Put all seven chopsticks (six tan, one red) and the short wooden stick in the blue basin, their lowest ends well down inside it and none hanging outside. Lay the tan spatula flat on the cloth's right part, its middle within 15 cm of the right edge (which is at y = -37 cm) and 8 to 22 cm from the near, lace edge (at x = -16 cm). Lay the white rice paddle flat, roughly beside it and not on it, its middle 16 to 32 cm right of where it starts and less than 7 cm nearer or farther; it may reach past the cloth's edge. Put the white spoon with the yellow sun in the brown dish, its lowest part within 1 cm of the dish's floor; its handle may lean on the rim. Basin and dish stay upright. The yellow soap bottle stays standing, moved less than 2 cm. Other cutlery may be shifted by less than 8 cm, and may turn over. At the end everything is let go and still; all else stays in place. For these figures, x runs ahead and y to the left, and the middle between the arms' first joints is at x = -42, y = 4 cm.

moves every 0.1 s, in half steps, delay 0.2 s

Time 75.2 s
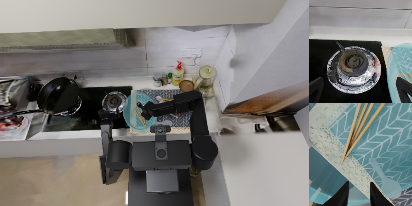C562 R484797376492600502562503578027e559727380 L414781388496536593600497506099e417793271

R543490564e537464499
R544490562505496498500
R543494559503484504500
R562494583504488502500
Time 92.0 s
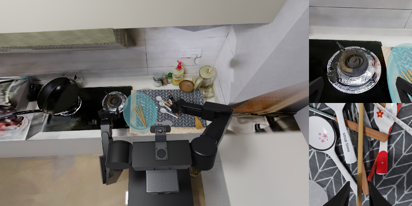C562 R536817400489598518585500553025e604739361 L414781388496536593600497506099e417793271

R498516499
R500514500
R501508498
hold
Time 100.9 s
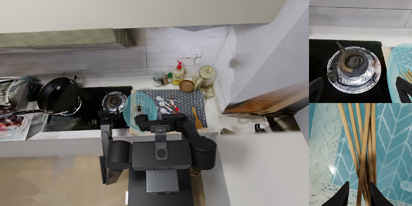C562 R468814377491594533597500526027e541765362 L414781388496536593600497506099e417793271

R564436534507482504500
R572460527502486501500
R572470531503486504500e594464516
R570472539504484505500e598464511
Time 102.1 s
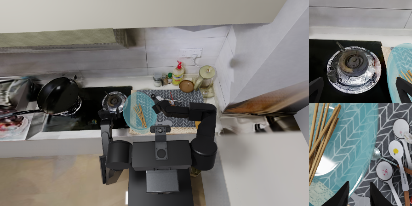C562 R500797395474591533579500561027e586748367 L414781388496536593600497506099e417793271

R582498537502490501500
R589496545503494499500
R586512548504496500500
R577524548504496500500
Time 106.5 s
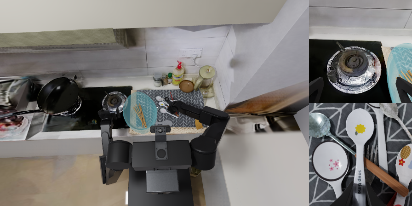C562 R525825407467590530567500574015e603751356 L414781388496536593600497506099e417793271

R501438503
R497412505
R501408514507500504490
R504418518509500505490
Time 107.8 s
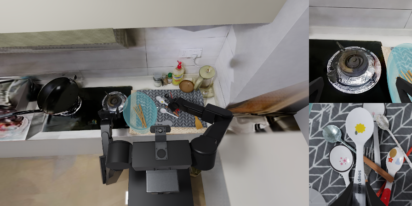C562 R526811406468590529567500574015e607745357 L414781388496536593600497506099e417793271

hold
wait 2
R512500511498510499490
R522498523496520500490
R532498537494530499490
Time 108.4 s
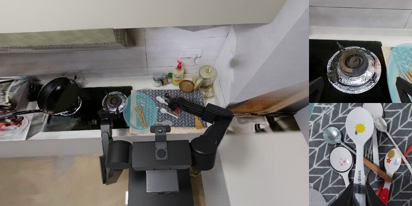C562 R526810406468590530568500573015e607745357 L414781388496536593600497506099e417793271

R541500547495536497490
R543504555495538497490
R542504554495538497490
R535502553494536499490
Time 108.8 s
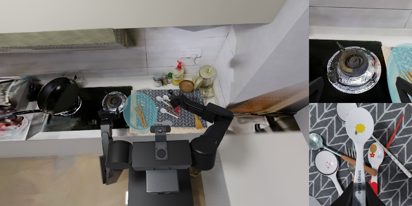C562 R533808412475591532582502557015e607745357 L414781388496536593600497506099e417793271

R527500551494536499490
R528500553494536499490
R526502553494536499490
R533502554495538497490e468512517
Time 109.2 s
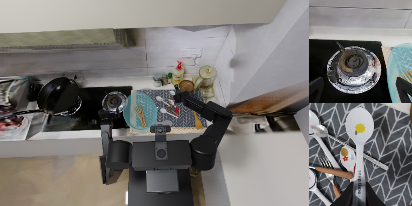C562 R542808421486593533594503533015e606745358 L414781388496536593600497506099e417793271

R532502551492536498490e466512518
R531504553494538499490
R535508550492538498490
R534504552492538498490
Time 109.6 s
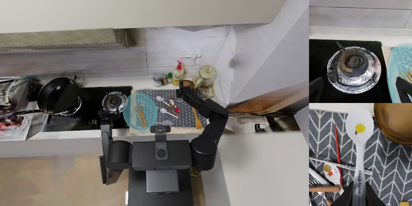C562 R549807430495595531600503508015e601745360 L414781388496536593600497506099e417793271

R535502553495540497490
R533514549494536499490
R528524542492530498490
R523524530495522497490
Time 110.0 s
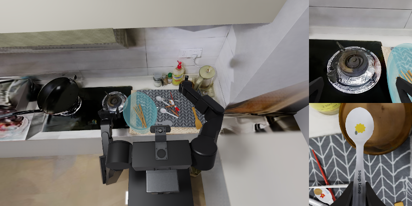C562 R557807440504596528598501482015e595744365 L414781388496536593600497506099e417793271

R511528517496512498490
R504532509
R499536506
R496536503
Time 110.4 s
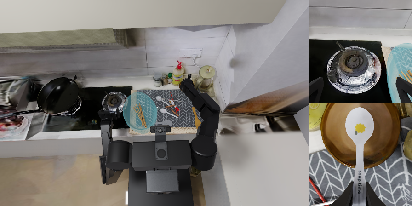C562 R562810445508597525595500470015e589744368 L414781388496536593600497506099e417793271

R494534499
R493532496
R492534494
R490536490
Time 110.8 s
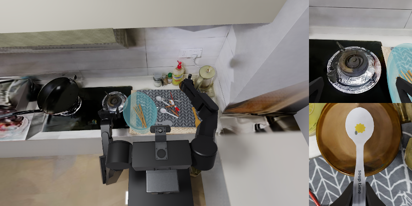C562 R563812447508596526595500470015e587745368 L414781388496536593600497506099e417793271

R489540487
R490538485495500502514
R490534485495500502514
R490528488496500500512
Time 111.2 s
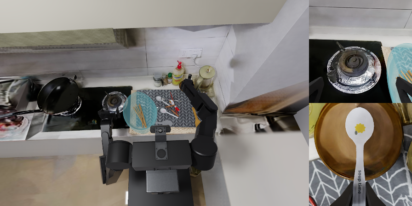C562 R563814448508596526595500470016e586745369 L414781388496536593600497506099e417793271

R490526488
R490526488
R490526488
R492522489
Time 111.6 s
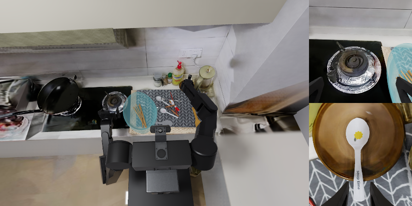C562 R563815447508596526595500469027e586746368 L414781388496536593600497506099e417793271

R497512494
hold
hold
hold
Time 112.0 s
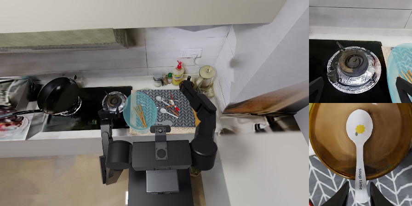C562 R562818446508597524595500470027e585747368 L414781388496536593600497506099e417793271

hold
R497480496500496500500
R497460494500492500500
R479438489502478501500
R474424484503468499500
R456430488504464497500
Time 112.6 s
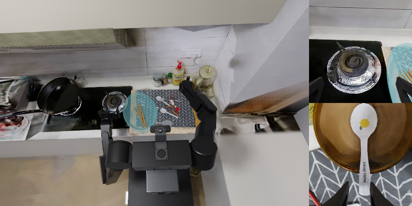C562 R559816443506598521596500473027e586746368 L414781388496536593600497506099e417793271

R438442494505462498500
R448464495504472500500
R446474494502474501500
R436478493500470500500
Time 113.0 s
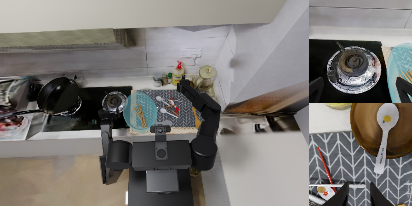C562 R551808440501598521600500494027e590743368 L414781388496536593600497506099e417793271

R440476498503474499500
R431490497504474500500
R433504494502474501500
R448506495500480500500
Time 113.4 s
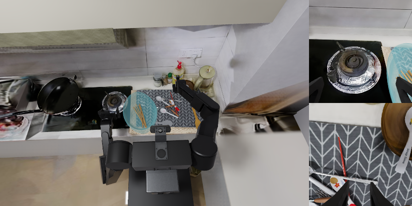C562 R542807438498598520599500510027e587742369 L414781388496536593600497506099e417793271

R471522498501490498500
R501536503
R512544499
R508546493
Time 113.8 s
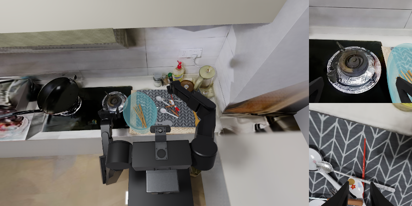C562 R532809438494598521597501522027e583743371 L414781388496536593600497506099e417793271

R501528494
R499516497
R502516501
R504522497
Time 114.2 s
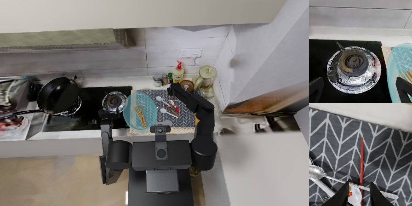C562 R532816437495598520598501521027e581746370 L414781388496536593600497506099e417793271

R505522496
R503522495
R504520497
R502518496
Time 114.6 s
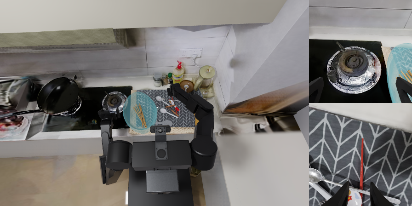C562 R532818438495598521598501521027e580747370 L414781388496536593600497506099e417793271

R502514496
R504508497
R504504497
R502504496
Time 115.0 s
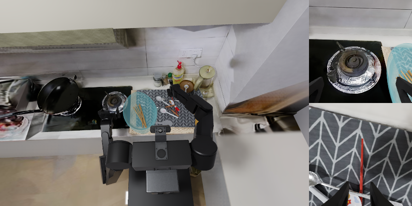C562 R532820438495598520598501521027e579748370 L414781388496536593600497506099e417793271

R504504497
R502504496
R501504498
hold
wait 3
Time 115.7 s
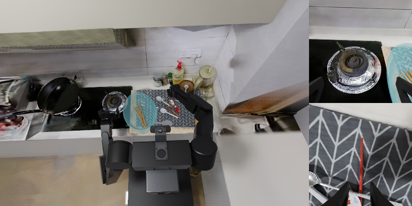C562 R533821437496598520598500522027e579748370 L414781388496536593600497506099e417793271

R503512499
R503520499
R504520497
R501516498
R499512502
R499510502
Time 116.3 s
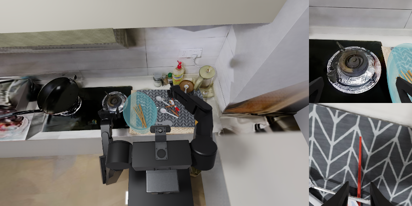C562 R533824437496598520598500522027e578749369 L414781388496536593600497506099e417793271

R500514500
R500516500
R500514500
R498508499
